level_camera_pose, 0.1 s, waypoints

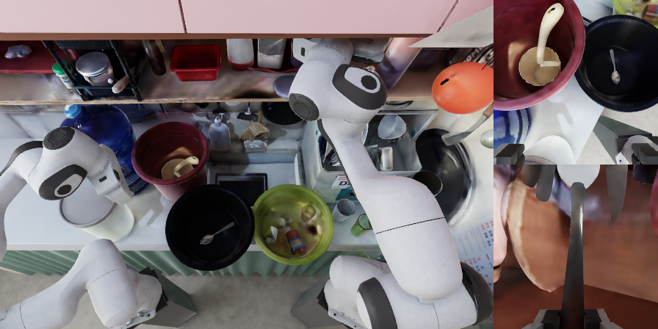R 240 403 633, 45 -10 89, -89 7 46, 16. L -388 827 424, 18 98 10, 50 0 -87, 78. Camera 1233, 0 86 51, 100 0 0
R560601408545490589411507546016 L403707356518598510550500413078

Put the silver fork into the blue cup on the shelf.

R561604410545488589411506546010 L403707356518598510550500414078
